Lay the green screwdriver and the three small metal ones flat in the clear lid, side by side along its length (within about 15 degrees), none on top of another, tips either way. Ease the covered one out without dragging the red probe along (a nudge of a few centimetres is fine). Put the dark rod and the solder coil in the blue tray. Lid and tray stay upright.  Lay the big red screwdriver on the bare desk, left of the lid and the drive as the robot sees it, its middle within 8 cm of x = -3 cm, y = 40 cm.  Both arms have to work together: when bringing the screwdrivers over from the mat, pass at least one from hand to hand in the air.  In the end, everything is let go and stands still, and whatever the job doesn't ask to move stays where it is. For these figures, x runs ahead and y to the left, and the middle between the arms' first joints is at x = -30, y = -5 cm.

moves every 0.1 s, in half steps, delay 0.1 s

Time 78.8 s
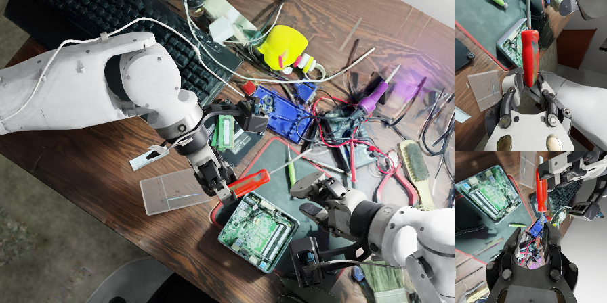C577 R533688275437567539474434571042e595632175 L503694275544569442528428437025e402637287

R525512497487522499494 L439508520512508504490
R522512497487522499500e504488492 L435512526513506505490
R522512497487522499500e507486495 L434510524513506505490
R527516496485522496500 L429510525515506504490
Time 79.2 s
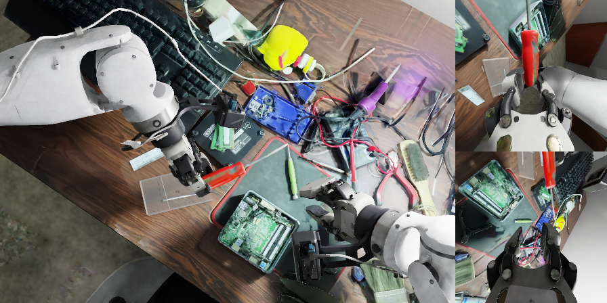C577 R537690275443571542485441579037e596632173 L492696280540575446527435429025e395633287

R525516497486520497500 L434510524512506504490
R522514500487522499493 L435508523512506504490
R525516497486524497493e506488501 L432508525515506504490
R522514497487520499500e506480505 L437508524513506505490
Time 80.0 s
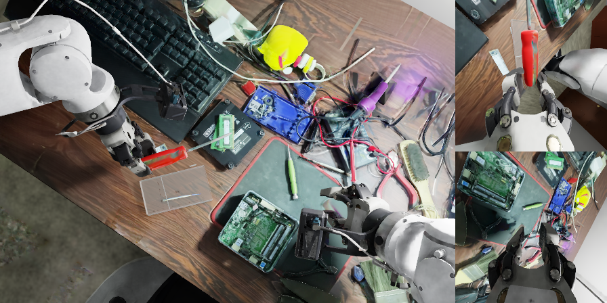C577 R546697274459581542512459591031e596629174 L466699289531586459523451416025e381620282

R524514500487522499493e504484512 L432508525513506505490
R524516500487520499495e505482514 L435508523513506505490
R527516501485520496495 L434508521512506504490
R526516499485524496500 L430510522512506504490
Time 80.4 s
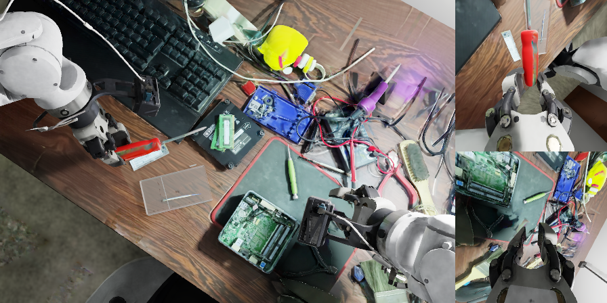C577 R551700274466585539526469591023e597628175 L454701295528590466519460410025e375613279

R522514500488522496500 L433510522512504506490
R523516498487520499500 L433510519512506506490
R526518499484522499500 L430510522513508505490
R526516499486522497500 L433510519512506506490
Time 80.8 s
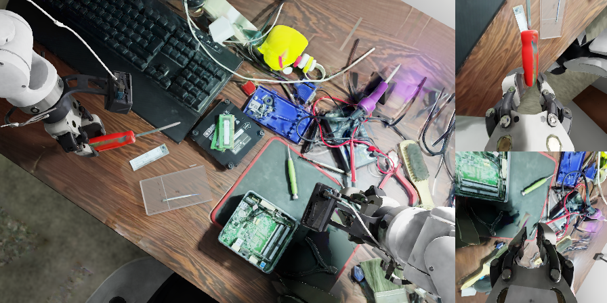C577 R555703273473590535540478589020e596628178 L442702300524593474516470406025e371605275

R522514500487522499493 L433510519511504505490
R525516497486524497493 L430510522512506504490
R523516498486522497500 L430510522512504506490
R523516498486520497500 L430512522512504506490
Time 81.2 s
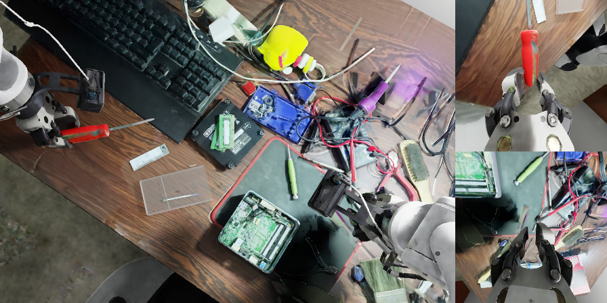C577 R560706273479593530554486583014e595628181 L429704304521596482512479403025e369598272

R526518499486522497500 L428516523513506505490
R523516498487522499500 L430516522512504506490
R522514500487520499500 L439522518512504506490
R520514498487520499500 L445526516512504506490
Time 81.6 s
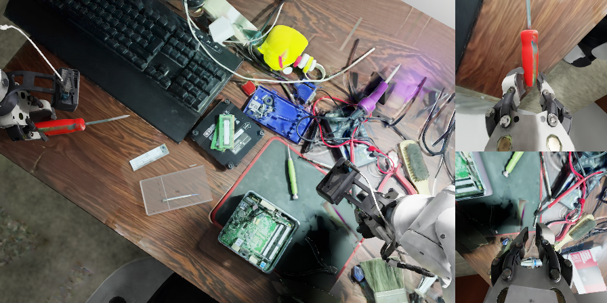C577 R564709272484596523566493575014e594629184 L417707309518598490508489401025e367594270

R519512499489516498500 L452526511509504506490
R514510500492512498500 L459520511508502504490
R510506500494508499500 L471512508
R510504500496508498500 L475512505504500502490
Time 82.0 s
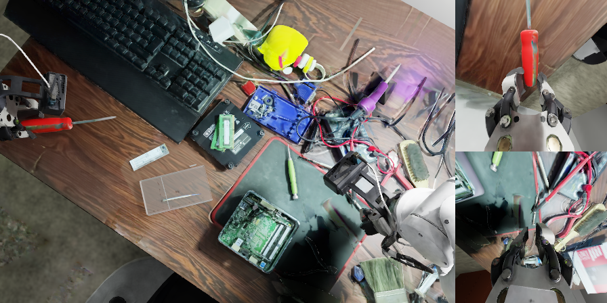C577 R567712272487597518573498568014e593630187 L410712311516599496505495400025e367593269

R510504500496508498500 L478514508504502502490
R507504500496506501500 L479514505502502503490
R507504500496506501500 L485512503504502502490
R507502500497506499500 L485512503
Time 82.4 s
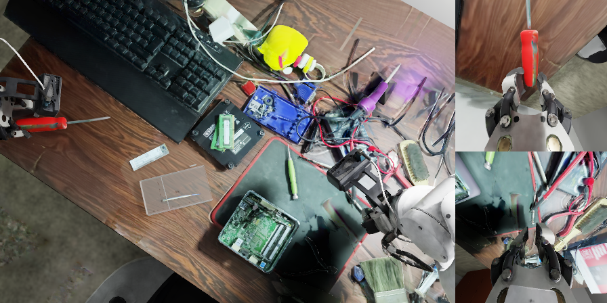C577 R568713272488598515576500565014e593630188 L407714313515599498504498400025e367593269

R507502500497506499500 L485510503
R507502500497506499500 L486510505502500503490
R506502501 L488510501
L492506498
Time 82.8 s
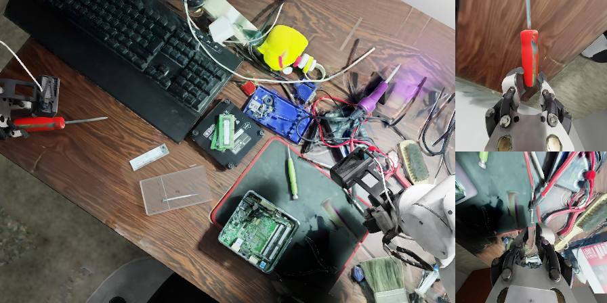C577 R570713272488598514579500562014e592630189 L405716313514599500503499400025e367594270

L493502500
L494502502
L494502502
L496502501
hold
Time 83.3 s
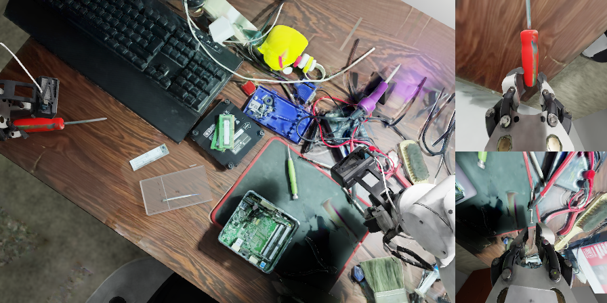C577 R570713272488598514579500561014e592630189 L405716313514599500503499400025e367594270

hold
R499518503 L498504501
R498534504 L498508501
R496530501 L500508500
R496526498497502499500 L500510500
R497524502 L500512500
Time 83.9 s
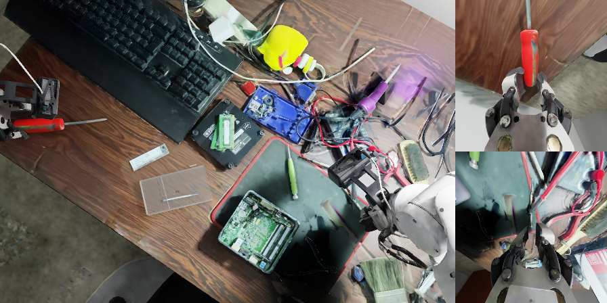C577 R569718273489598514579501561014e591632190 L404718313514599500504500400025e367595270

R497524499 L499512498
R499518498 L500508500
R499516498 L500508500
R498516501 L500510500
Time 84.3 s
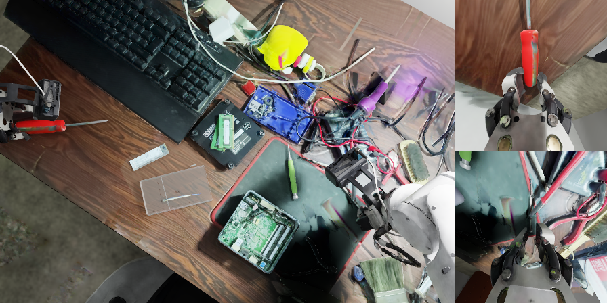C577 R569721273489598514580501560014e590634191 L404720313514599500504500400025e368597271

R497516499 L500512500
R497514499 L500512500
R499512498 L500510500
R500508500500498500485 L500506500502500499516
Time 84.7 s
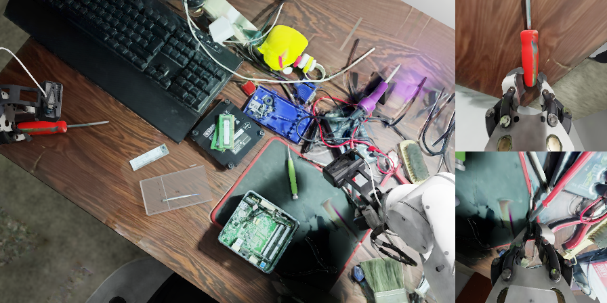C577 R569724273489598514580501560014e589635192 L404722313514599500503500400025e368598271

R501508497500498500485 L500502500502500499516
R501506494499500498494 L499500498500500500514
R501506494499500498494
R501506494499500498494
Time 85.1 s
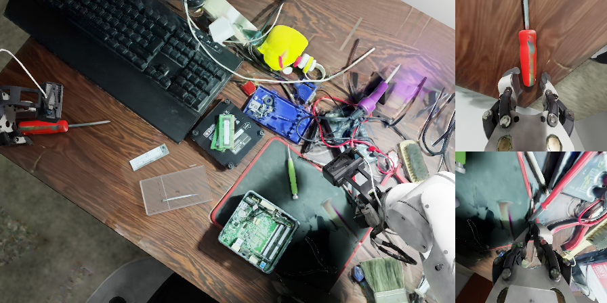C577 R569724274489598514580500560006e589635192 L404723314514599501504500400040e368598271

R500506493
R500506493
R500506493
R500506493
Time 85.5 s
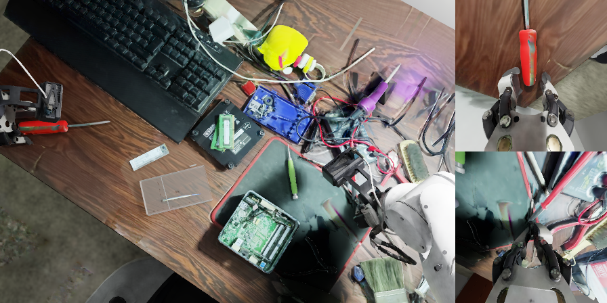C577 R569724274489598515580500560006e589635192 L404722314514599501504500400040e368598271

R500506493
R500506493
R500506493
R500506493
R500506493
R500506493
R500506493
R500506493
R500506493
R500506493
R500506493
R505502487497500499494 L500486500
R511496480493500497494 L500474500
R519496472 L513458508
R524496471 L525448512501504497500
R529492468498500497494 L548456520501508494500
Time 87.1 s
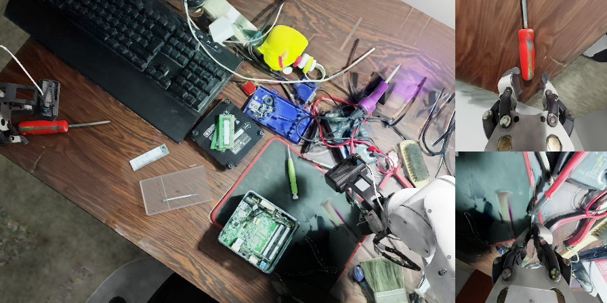C577 R571724270490599511580501560006e590634190 L405717313514599499503499400040e368595270

R528488466494500495494 L563468527501510494500
R529484465492500491494 L577476530503512493493
R530482467489500491494 L578478529503512493493
R523458477500500500494 L577480527502512492492
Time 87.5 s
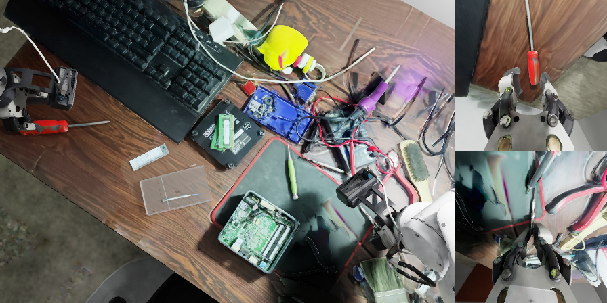C577 R577723262495600505580501560006e593632185 L416711317516599498496499400036e368597271

R515436487513500508494 L577478530502510492500
R488430501516492509494 L567480529502508492494
R461438510515482507494 L563482527502508492500
R456452514512482506494 L549486522502506496500
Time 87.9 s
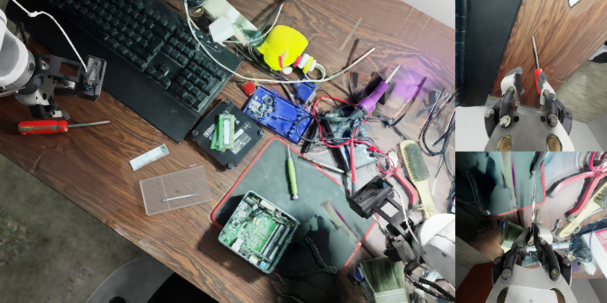C577 R576712259490599510577501564006e596628179 L429707321520598497489499401028e370604274

R453468516507482503494 L546486521502506496500
R438478519504478499494 L545486520499506496500
R425482522504474499494 L548484520501506494500
R451488514504482499494 L534488518502504496500
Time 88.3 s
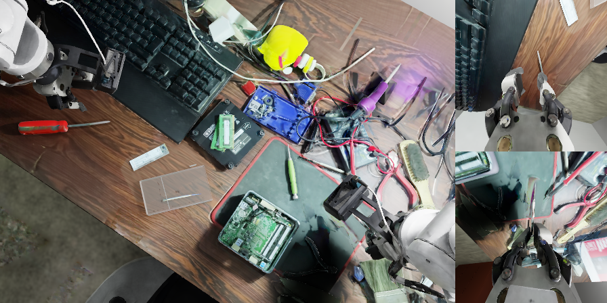C577 R565707261487598512567499574006e596627181 L438705324522597495484499401027e373609277

R451492514504482499494 L532490514501504497494
R438496516504478499494 L535490515501504497494
R423496519503474501494 L544486518501506494500
R446496513503482501494 L530490516
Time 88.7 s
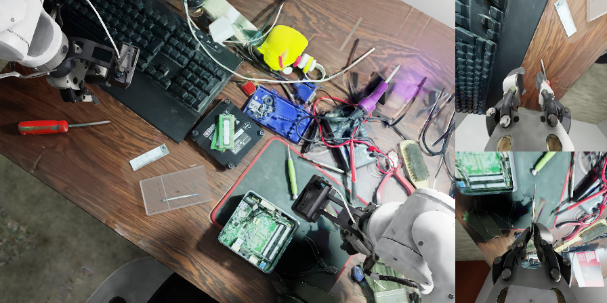C577 R554707264486598513556498583006e594628186 L444703326523597494480499402022e376612280

R449496514502482499494 L524492513
R438498516503478498494 L520494511501502497500
R426498520504474499494 L525492512
R450496513503484501494 L517494510
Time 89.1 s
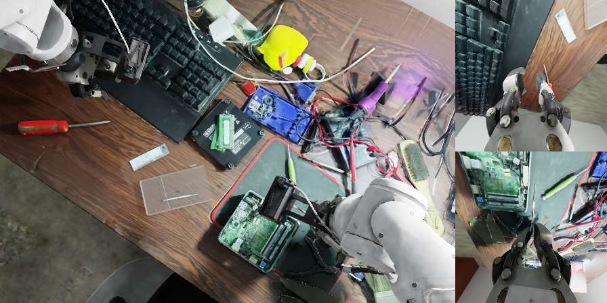C577 R542707267485598512543496590006e591629193 L448702328524597494478499402021e378615281

R449498514503484501495 L512494506
R438498516502478499494 L505496504
R424498516503474501494 L505498504
R451498514504484499495 L503498505
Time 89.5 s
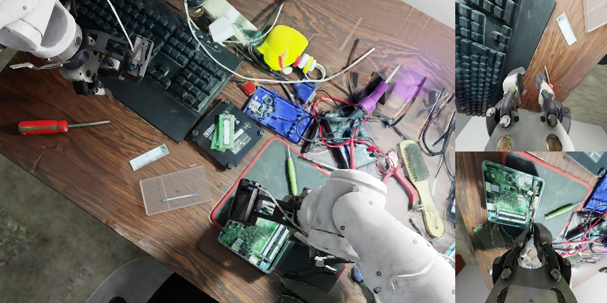C577 R530707269483598511529495595005e586631200 L450702328525597494478499402021e379615282

R451498514503484501494 L503498505
R438498516502478499494e469494543 L502498503
R425498518504476499494e462494551
R451496514504484499495
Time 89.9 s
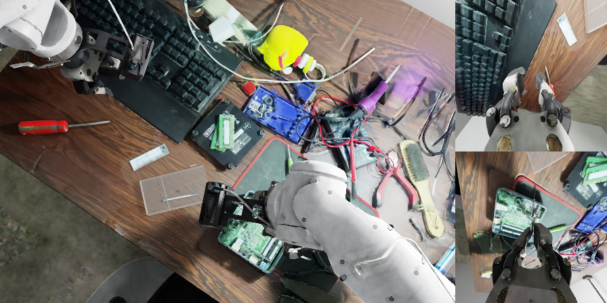C577 R518707272482598510516493599005e581631207 L450701329525597494478500402021e379615282

R453496513502482499495
R441498517503478498494 Le501488504
R426496520504476499495 Le502488506
R449498514503484501495 L494500502
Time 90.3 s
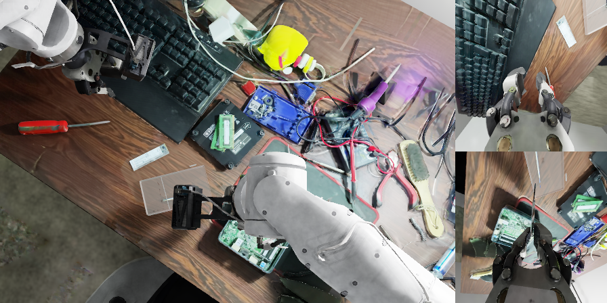C577 R506707274481598509501491600005e574631215 L451701329526596494478500403021e379615282

R451508514503482501495
R443518515502476499495
R431520513502474499495
R445530511503478501495
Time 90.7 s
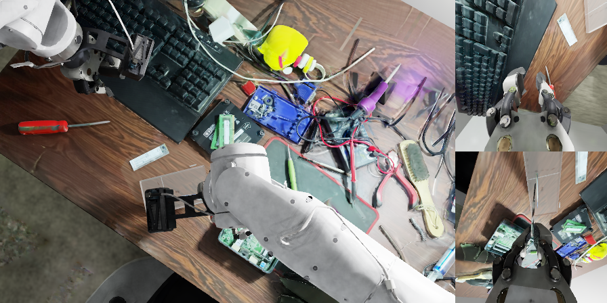C577 R495709277480598507486490598005e565632221 L450701329525597494478500402021e379614282

R460536508503482501495e462498522
R472536505502486499495e469490522
R482526510503488498495
R490516507502492499495
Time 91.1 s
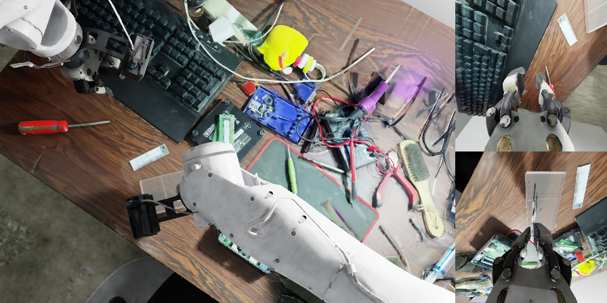C577 R487716278479598506473488596005e558633225 L450701329525597494478500402021e379614282

R494514502
R497514502e489482512
R497516502e490476514
R505512507 Le502488503
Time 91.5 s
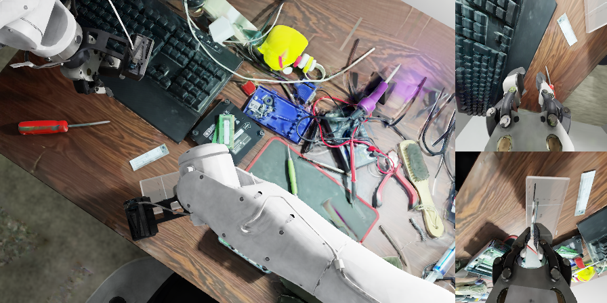C577 R485720278479598505471488595005e555632226 L450701329525597494478500402021e379614283

R502510503 Le503488505
R498510504
R497510502e491490508
R497508502e492484510
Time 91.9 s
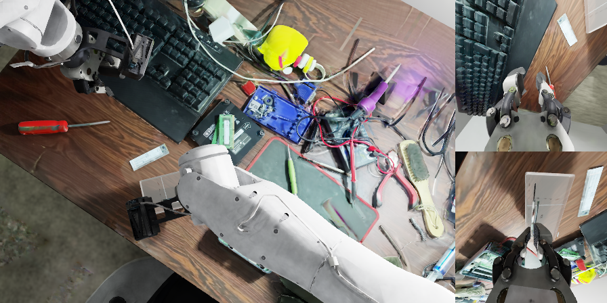C577 R485723278479598506471488595005e554631227 L450701329525597494478500402021e379613283

R503500505502500499514
R501496504
R499496503
R498498501500500500493
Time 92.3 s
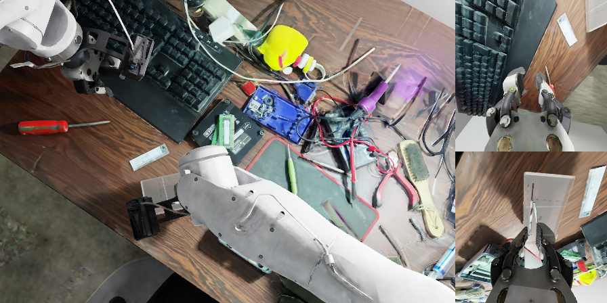C577 R486724279480598506471488595017e553630228 L450701329525597494478500402021e379613283

R498498501500500500491
R499498503500500500494
hold
hold
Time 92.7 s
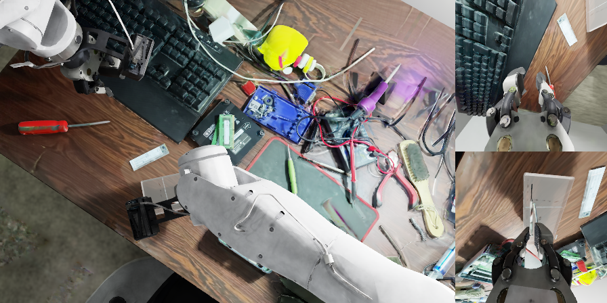C577 R486724279480598506471488595009e553629228 L450701329525597494478500402021e379612283

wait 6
R502474499
R503448498
R526438499502508499500 L512500496500506500500
R547444497503518498500 L522502492500510500500
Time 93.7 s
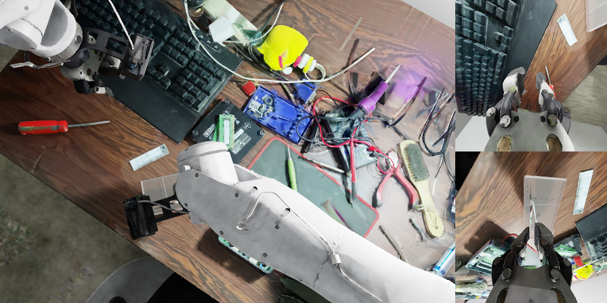C577 R486717278480598506472489595009e556626228 L450701329525597494478500403021e380613283

R554450497506520498500 L526504489500512500500
R558462492506522498500 L539504483500516500500
R568472489504524499500 L555504477500522500500
R574478488503524498500 L564504473500526500500
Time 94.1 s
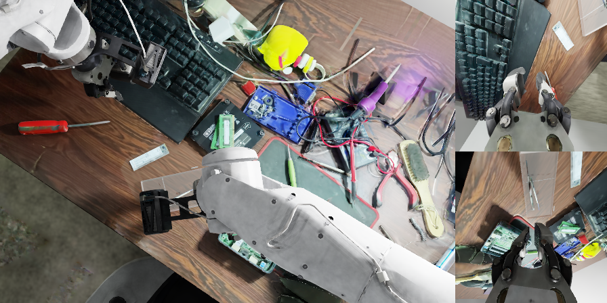C577 R497708277482598512487486598009e566621224 L457702326525597492469500405021e382615285

R546486493503514498500 L539502483500516500500
R543496492503514498500 L539502483500514500500
R559500491504520499500 L550504480501520502500
R577502488503524498500 L567506473500526500500e545510527
